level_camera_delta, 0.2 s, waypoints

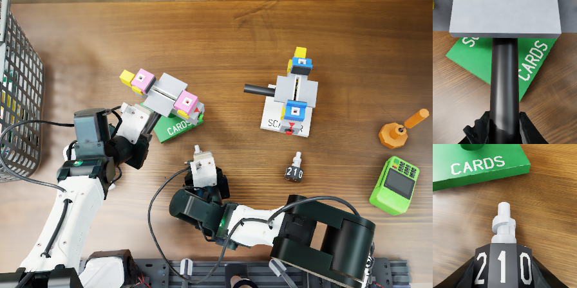R -47 884 218, -19 57 80, 97 -1 24, 40. L -181 811 280, 32 76 57, 87 0 -49, 20. Camera 906, -1 95 30, 100 1 0

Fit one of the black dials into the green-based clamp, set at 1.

R501481499500500500485 L500500500500499500494
